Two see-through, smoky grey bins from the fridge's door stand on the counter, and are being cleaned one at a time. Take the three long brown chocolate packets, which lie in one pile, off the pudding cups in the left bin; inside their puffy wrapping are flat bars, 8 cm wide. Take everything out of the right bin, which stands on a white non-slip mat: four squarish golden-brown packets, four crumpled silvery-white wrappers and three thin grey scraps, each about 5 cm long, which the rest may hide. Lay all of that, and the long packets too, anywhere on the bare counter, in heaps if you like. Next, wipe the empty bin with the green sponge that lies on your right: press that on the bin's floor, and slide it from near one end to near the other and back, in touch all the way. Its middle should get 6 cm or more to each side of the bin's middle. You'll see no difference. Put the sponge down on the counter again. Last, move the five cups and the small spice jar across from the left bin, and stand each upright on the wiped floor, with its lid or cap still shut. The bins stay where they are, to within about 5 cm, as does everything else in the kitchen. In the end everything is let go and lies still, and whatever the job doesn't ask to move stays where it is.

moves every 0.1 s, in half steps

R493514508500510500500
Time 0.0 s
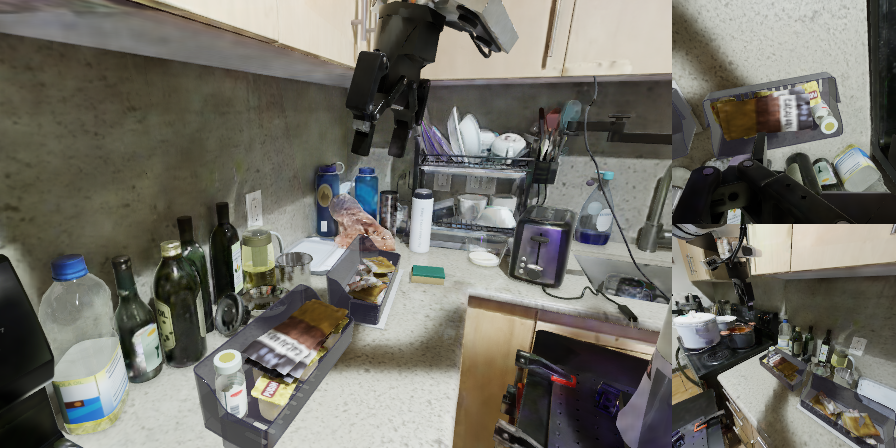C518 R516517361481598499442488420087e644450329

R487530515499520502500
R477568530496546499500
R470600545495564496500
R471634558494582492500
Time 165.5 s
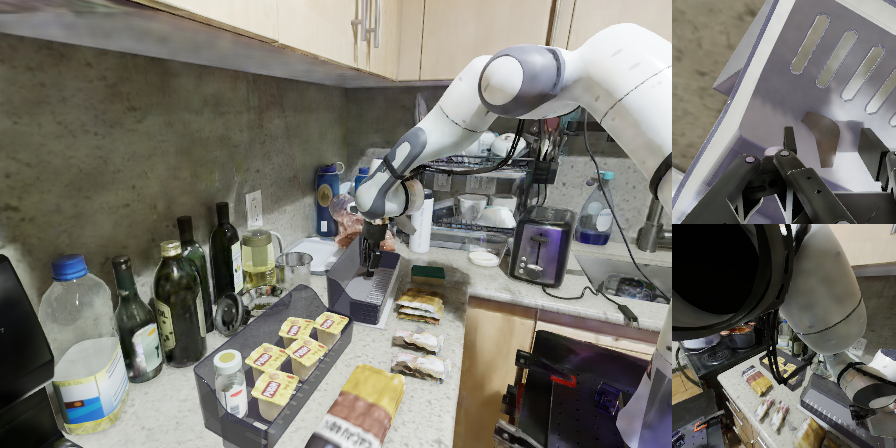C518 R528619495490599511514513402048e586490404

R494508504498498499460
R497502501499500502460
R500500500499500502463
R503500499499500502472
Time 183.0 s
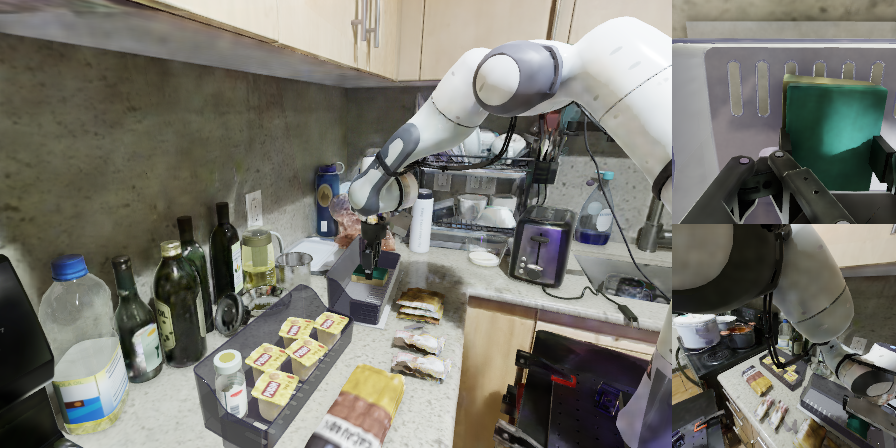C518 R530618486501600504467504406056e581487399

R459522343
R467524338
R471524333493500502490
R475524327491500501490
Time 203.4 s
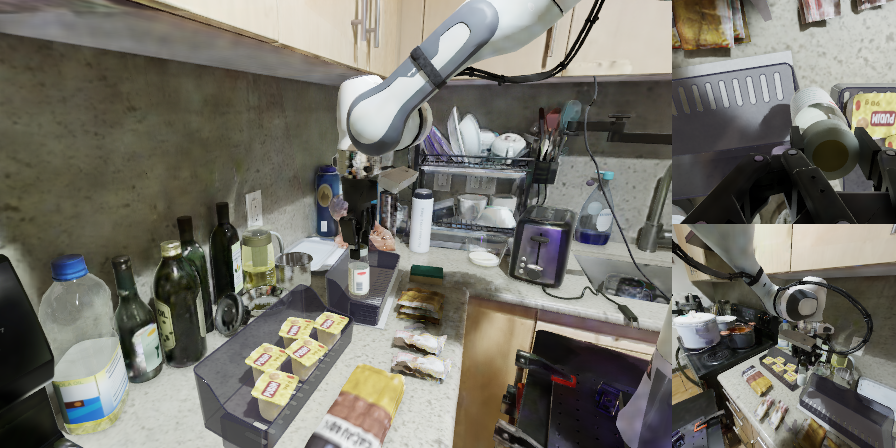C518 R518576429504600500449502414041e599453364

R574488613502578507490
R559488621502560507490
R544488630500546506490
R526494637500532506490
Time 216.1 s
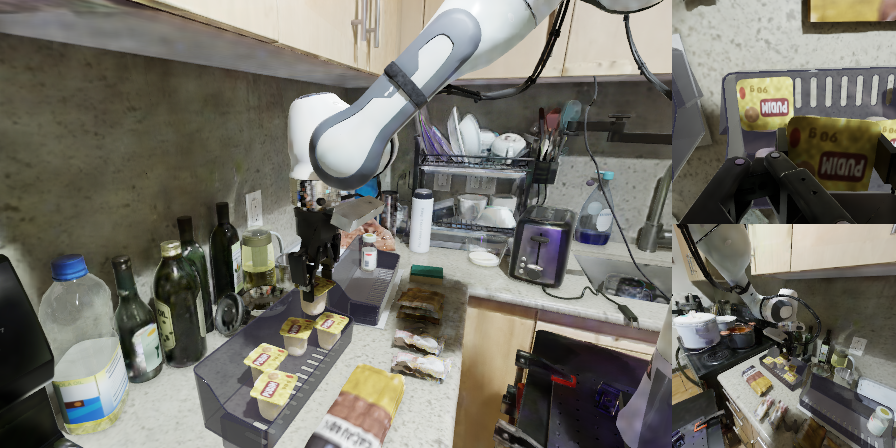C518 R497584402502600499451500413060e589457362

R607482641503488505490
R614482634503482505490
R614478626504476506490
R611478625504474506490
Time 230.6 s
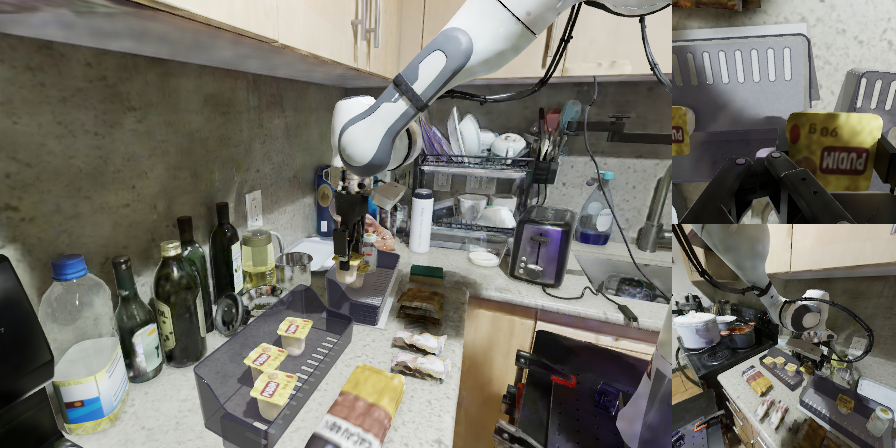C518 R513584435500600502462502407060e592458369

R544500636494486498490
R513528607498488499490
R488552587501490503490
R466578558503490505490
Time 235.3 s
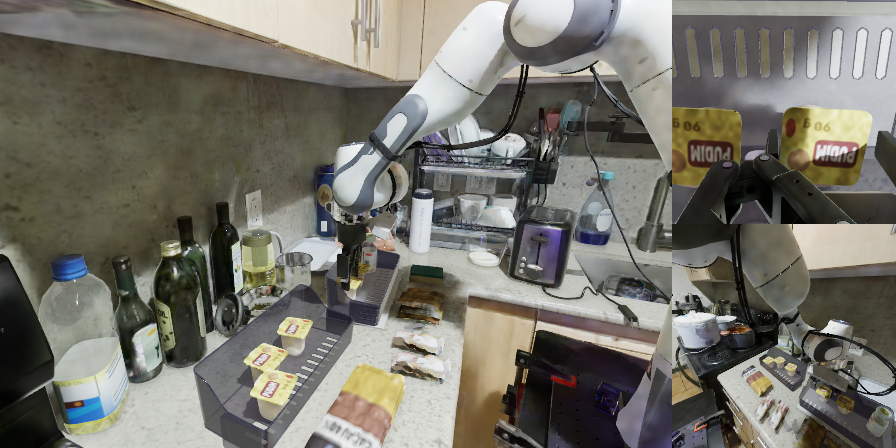C518 R513606453500600500468500405072e582472385

R547390467499500497512
R554390450499500497512
R525420418500502500509
R492448390502504501500
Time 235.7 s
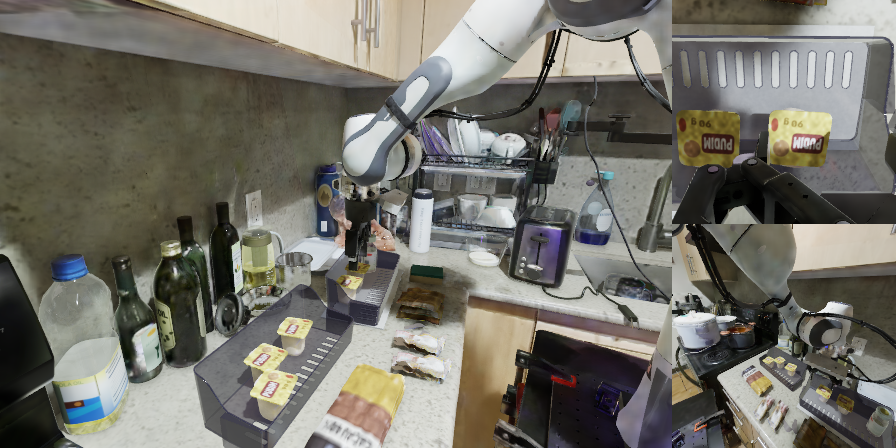C518 R518592448500600500468500405084e589463378

R456478359502506501500
R430494342503508503500
R420504339505508504500
R420508341505510504500
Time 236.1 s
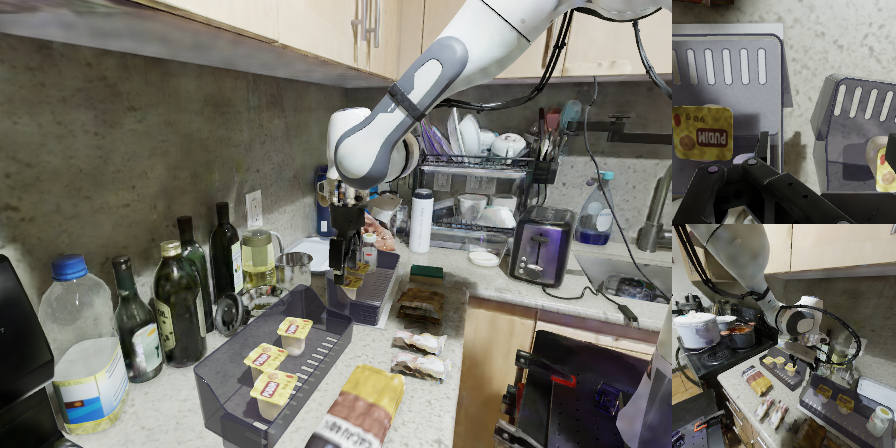C518 R509589425500600499466499406084e590458369

R422510346506508502500
R422510348504508501500
R421512350504506501500
R421514350504506501500
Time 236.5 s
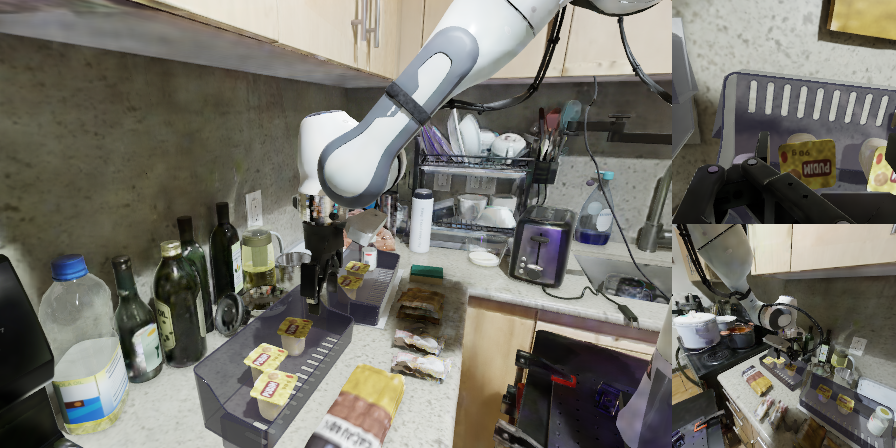C518 R497591396501600499465499406084e587457362

R421516356504504501500
R419520362
R424522385
R426522404
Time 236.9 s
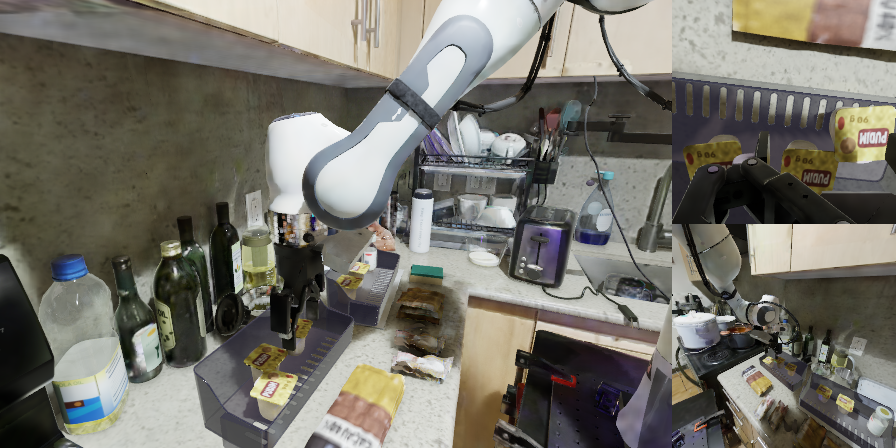C518 R489592373501600499465500406084e584458356

R435522436502506501500
R444520458502506501500
R454518479
R461516489
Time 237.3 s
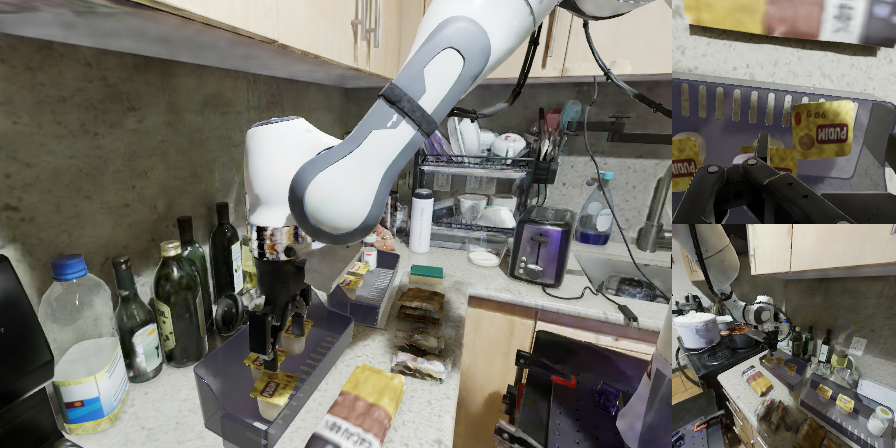C518 R484593365501600499464500407084e581460354

R469512498
R472510501
R476510503
R478510503
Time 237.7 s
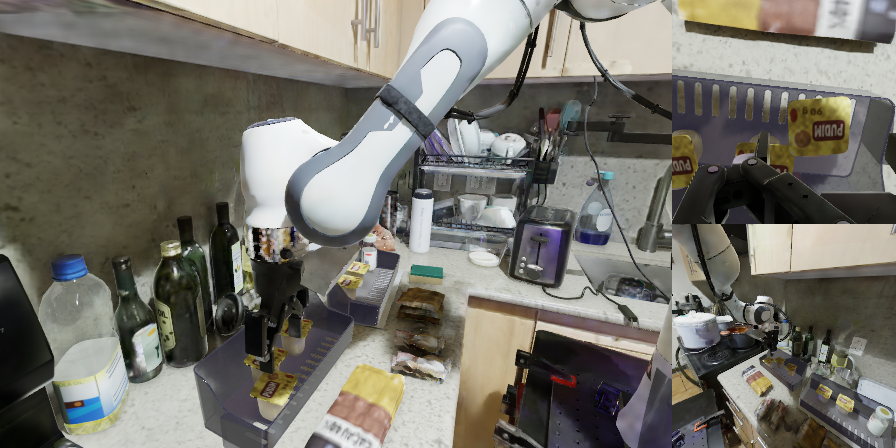C518 R483593365501600499464500407084e580460354

R478510503
R478510503
R480510502
R487508500
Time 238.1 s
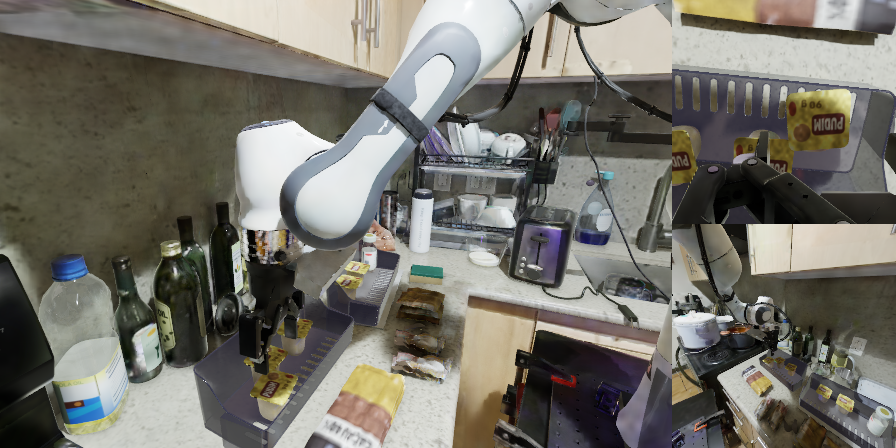C518 R481594365500600500463500407084e578461355

R494504500
hold
R502498501
R504496501
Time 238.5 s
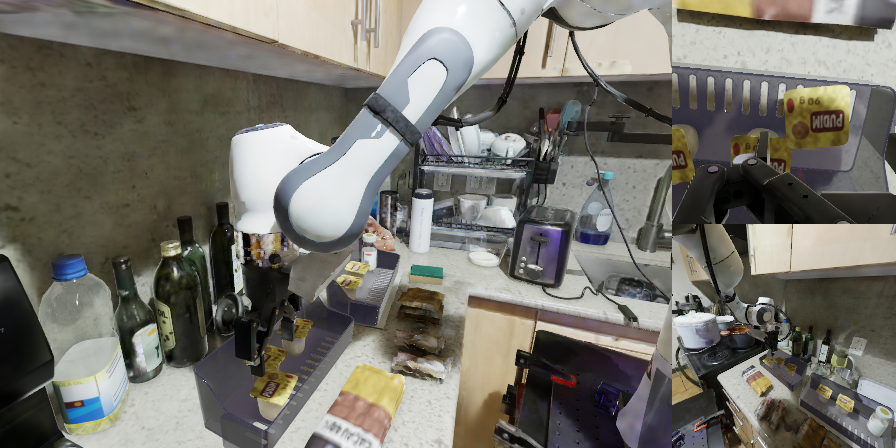C518 R480595365501600500463500407084e577462355

R506496502
R506496502
R504496501
R504496501
R504496501
R504496501
R504496501
R504498501
R504498501
R504500501
R506500500
R506500500
R504500501
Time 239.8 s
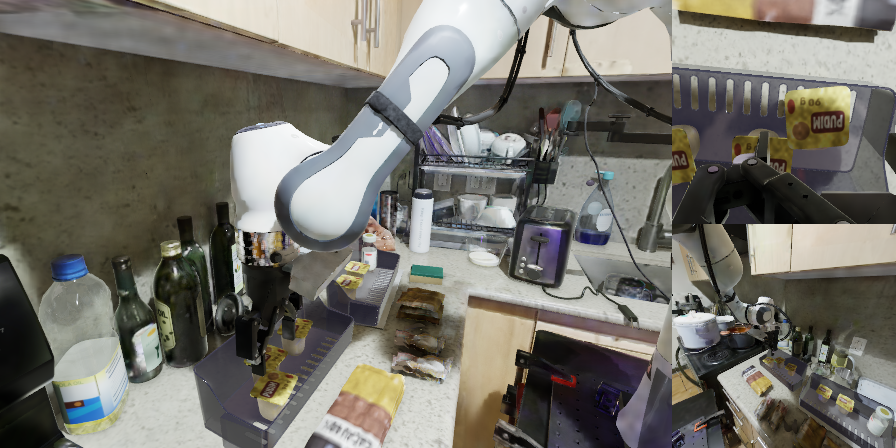C518 R480594365501600500463501407084e577462355

hold
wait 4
R490518499501500504500
R479536499501500509500
R474562502501500511500
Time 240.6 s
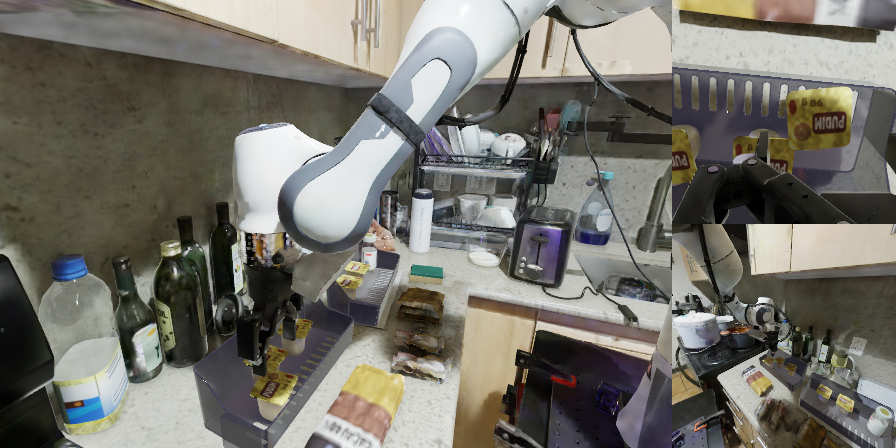C518 R480595365500600501463500407084e577462355

R470584501501500511500
R475592500499500508500
R477590499
R482574498499502502500
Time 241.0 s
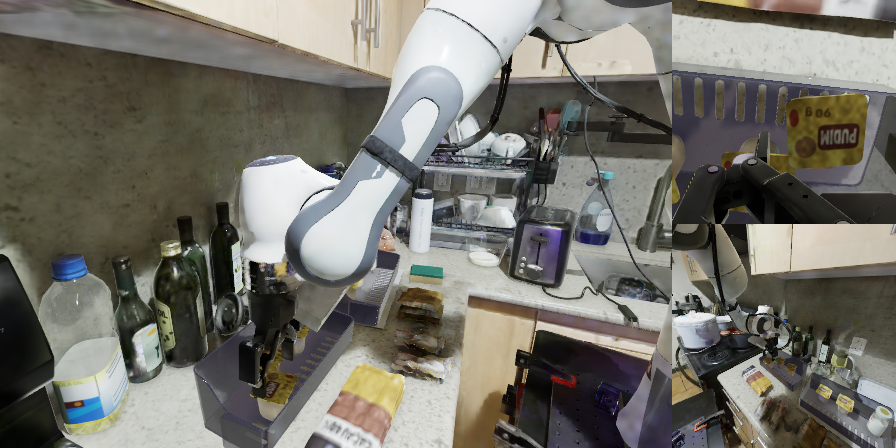C518 R479606365497600500464499407084e572466357

R486558498
R491540497501504498500
R492528498499504496500
R490516499499502497460
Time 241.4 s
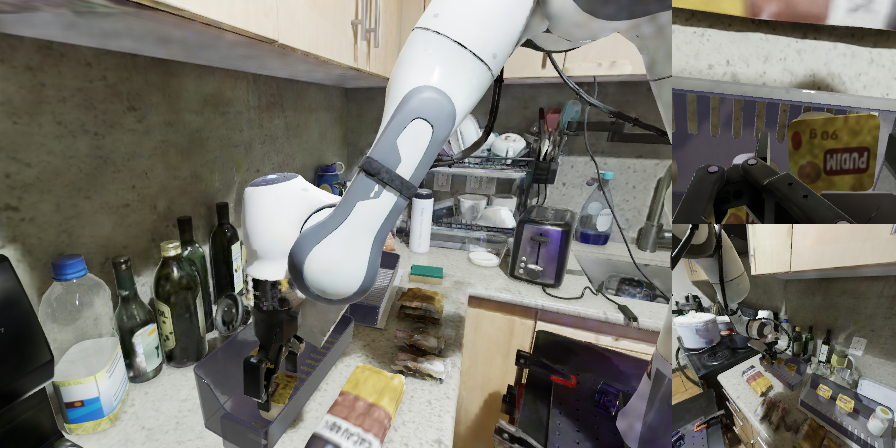C518 R481611365499600500464500407082e570468357

R490510499499502497460
R490508499499502497460
R492510499499502497460
R490510499499502497460
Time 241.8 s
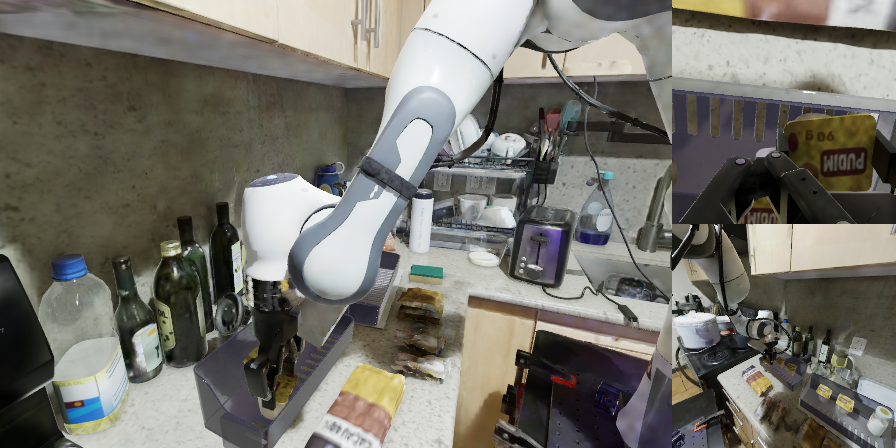C518 R481611365499600500464500407060e570468357

R492510499499502497460
R492510499499502497460
R492510499499502497460
R490510499
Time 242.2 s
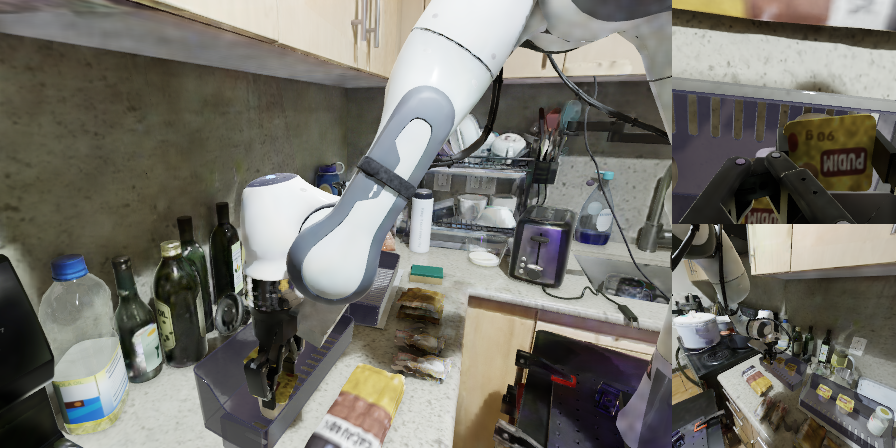C518 R481611365500600500464500407060e570469357

R490510499
R492510498
R495510496
R497510495
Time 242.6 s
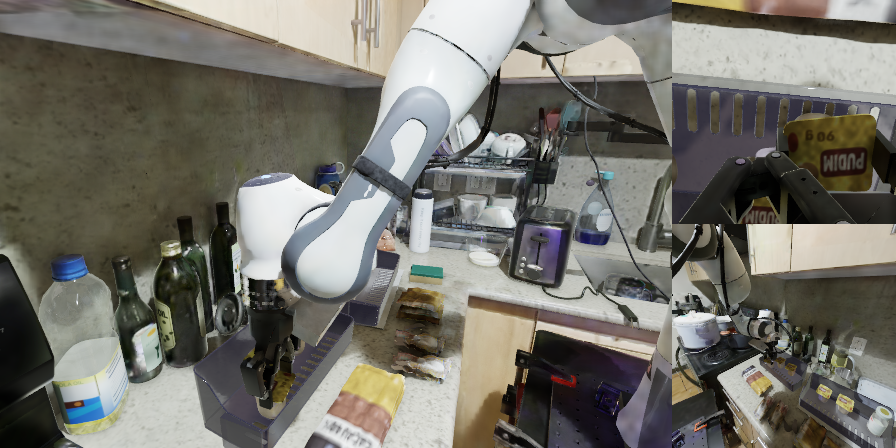C518 R480611365500600500463500407060e569469357

R499510496
R499510496
R501510496
R503490497
R505470497499500497490
R509426499
R511380497499500496490
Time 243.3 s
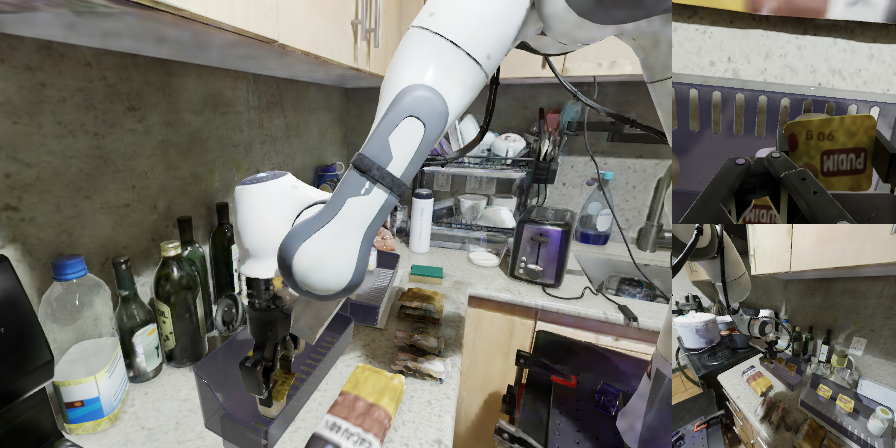C518 R480610365502600500463501407060e569469357

R515342501
R522320505
R537344535
R551378563
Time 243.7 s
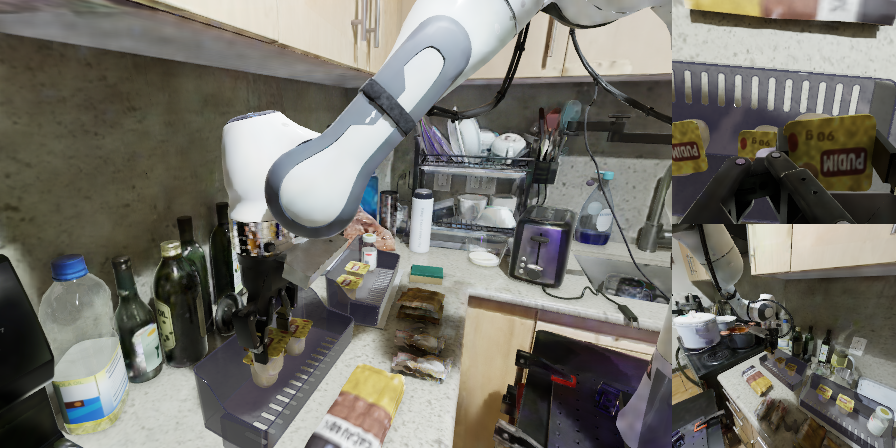C518 R480589368503600501461502408060e578461355

R569424605498496506490
R582456634498496508490
R594474651498496506490
R597480654498494508490
